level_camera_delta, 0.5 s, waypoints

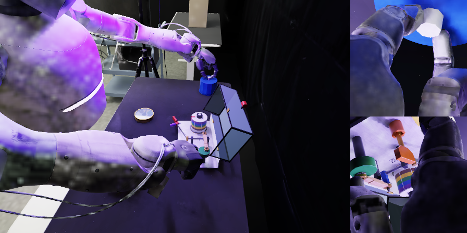R 18 529 419, 2 96 28, -97 9 -23, 78, tips -59 -48 196, -59 -144 202, -27 -77 97, -7 -80 92, 12 -87 82. L 185 564 1042, 11 98 -19, 92 -3 38, 15, tips -44 79 187, -43 109 193, -27 81 97, -7 82 90, 12 88 79. Camera 653, 0 63 78, 100 0 0

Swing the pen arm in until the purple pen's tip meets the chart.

R500500500500500500501t500500500i500501500 L500500500500500500513t498495502i499503501
